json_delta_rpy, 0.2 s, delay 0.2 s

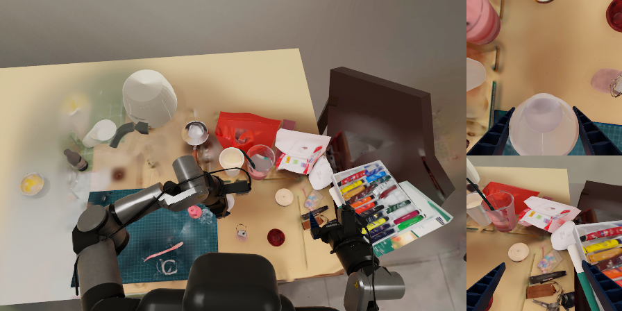R 345 -309 176, 80 23 -56, 27 -96 0, 101. L 385 12 86, 8 -33 -94, -97 -24 0, 71. Camera 66 -34 1246, 39 2 -92, 5 -100 0

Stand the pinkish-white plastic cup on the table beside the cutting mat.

{"left": {"position": {"x": 2.5, "y": -4.1, "z": -19.6}, "rotation": {"roll": 0.2, "pitch": 0.0, "yaw": -0.9}, "grip": 0.60}}
